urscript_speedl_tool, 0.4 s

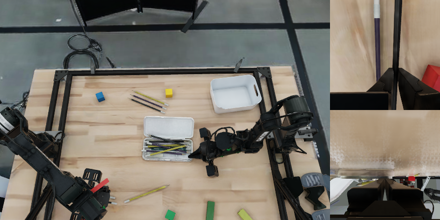R 100 1013 268, -87 49 -10, 11 0 -99, 0. L -275 995 105, 0 100 1, -17 1 -99, 5. Camera 1035, 0 91 42, 100 1 0

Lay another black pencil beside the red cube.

speedl(in_tool([-0.002, 0.000, 0.001, 0.00, 0.00, 0.00]), a=5) # right
rq_move(255) # right
speedl(in_tool([-0.025, 0.000, 0.006, 0.02, -0.02, -0.01]), a=5) # left
rq_move(255) # left
